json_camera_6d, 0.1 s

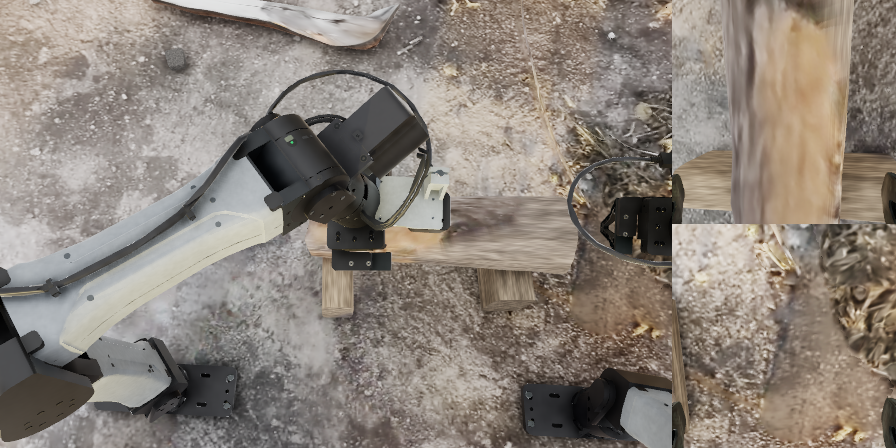R 404 6 635, 1 1 100, 100 5 -1, 97. L 52 -10 613, 36 16 92, -3 99 -16, 98. Camera 768, 0 -34 -94
{"right": {"position": [0.404, 0.006, 0.635], "rotation": [0.050, -0.999, 0.011, 0.999, 0.050, -0.015], "gripper": 0.097}, "left": {"position": [0.052, -0.010, 0.613], "rotation": [0.934, -0.032, -0.355, -0.027, 0.987, -0.161], "gripper": 0.098}}

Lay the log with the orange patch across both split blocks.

{"right": {"position": [0.404, 0.006, 0.635], "rotation": [0.050, -0.999, 0.010, 0.999, 0.050, -0.015], "gripper": 0.098}, "left": {"position": [0.050, -0.006, 0.614], "rotation": [0.937, -0.036, -0.348, -0.029, 0.984, -0.178], "gripper": 0.098}}
